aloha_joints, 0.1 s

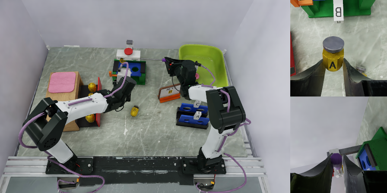R joints 15 105 52 40 3 93, 500 -149 180, 96 20 -21, -22 1 -98, 16. L joints -45 93 56 -9 -31 -26, 338 75 110, 79 -5 -61, -9 -100 -3, 30. Camera -178 0 946, 51 -3 -86, -1 -100 4
[-0.789, 1.615, 0.978, -0.158, -0.543, -0.452, 0.34, 0.257, 1.834, 0.913, 0.695, 0.044, 1.631, 0.18]

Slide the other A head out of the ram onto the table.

[-0.756, 1.578, 1.080, -0.436, -0.452, -0.517, 0.00, 0.257, 1.834, 0.913, 0.695, 0.044, 1.631, 0.10]
